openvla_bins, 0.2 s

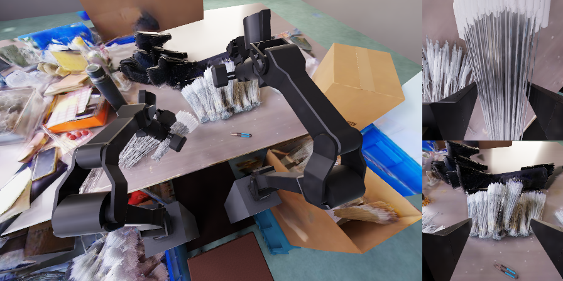R 79 -234 525, -23 -32 92, 95 -27 14, 86. L -170 -6 632, 18 25 95, 86 44 -28, 60. Camera 621, -1 -52 -85

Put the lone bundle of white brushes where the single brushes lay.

128 128 128 128 128 128 255 127 158 123 129 151 164 57
